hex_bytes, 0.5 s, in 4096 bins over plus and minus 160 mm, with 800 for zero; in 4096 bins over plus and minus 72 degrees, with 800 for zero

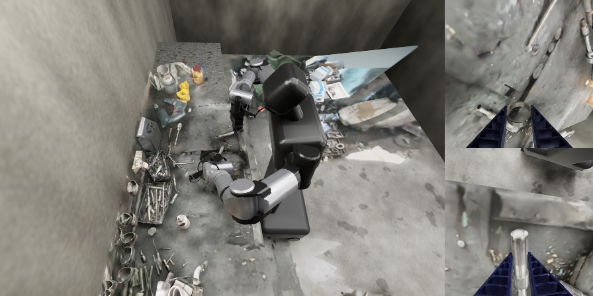R 79 1025 830, 1 100 0, 26 0 -97, 19. L -91 1004 603, -28 77 58, -54 -62 57, 30. Camera 1080, 0 82 57, 100 0 0

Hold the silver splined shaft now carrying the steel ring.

514BAB7387EF7B9556FFF7747FF8137FE8017FBFFF
